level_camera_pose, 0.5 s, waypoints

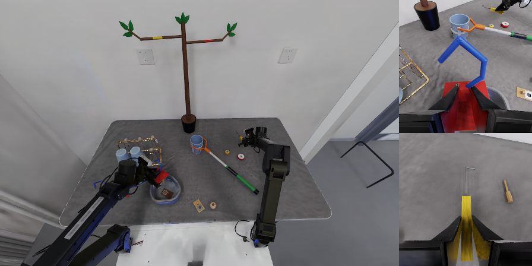R 314 830 700, -26 71 66, 94 2 35, 13. L -199 685 384, 48 60 64, 80 -1 -60, 16. Camera 880, 0 73 68, 100 -1 0
R579708425474571566594502535013 L450671346548560564580499440016

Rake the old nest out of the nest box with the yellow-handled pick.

R567698411457563564590527534000 L450671346548560564581499441000
